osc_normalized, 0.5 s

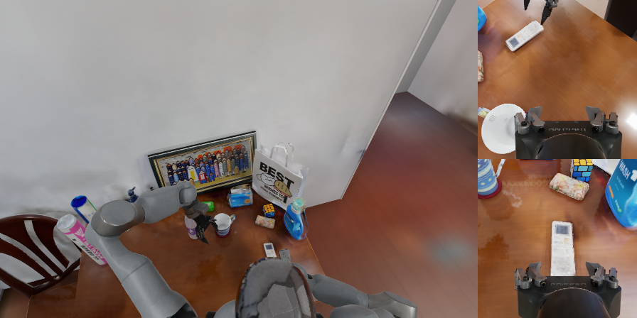R 359 -95 68, 52 12 -85, 22 -97 0, 77. L 432 201 167, -20 -35 -91, -87 50 0, 75. Camera -106 50 1297, 68 2 -73, 2 -100 -2

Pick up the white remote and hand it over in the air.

[0.100, 0.013, -0.257, -0.001, 0.004, -0.001, -0.49, 0.000, 0.002, -0.001, 0.000, 0.000, 0.000, -0.49]
